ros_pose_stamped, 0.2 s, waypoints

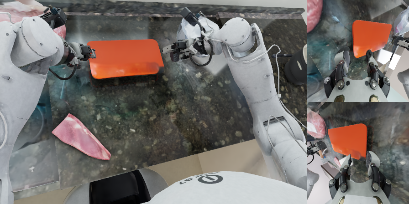R 528 -176 93, 30 54 -79, 0 -83 -56, 46. L 527 110 91, 30 -53 -79, 1 -83 56, 46. Camera 176 172 710, 26 -36 -90, -23 -92 30
right_pose: {position: {x: 0.5275, y: -0.1763, z: 0.0934}, orientation: {x: -0.944, y: 0.044, z: -0.145, w: 0.292}}
right_gripper: {position: 0.0457}
left_pose: {position: {x: 0.5266, y: 0.1102, z: 0.0909}, orientation: {x: 0.946, y: 0.050, z: 0.144, w: 0.287}}
left_gripper: {position: 0.0459}

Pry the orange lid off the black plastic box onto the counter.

right_pose: {position: {x: 0.5301, y: -0.1724, z: 0.0863}, orientation: {x: -0.945, y: 0.038, z: -0.136, w: 0.295}}
right_gripper: {position: 0.0450}
left_pose: {position: {x: 0.5281, y: 0.1064, z: 0.0852}, orientation: {x: 0.947, y: 0.044, z: 0.136, w: 0.288}}
left_gripper: {position: 0.0449}
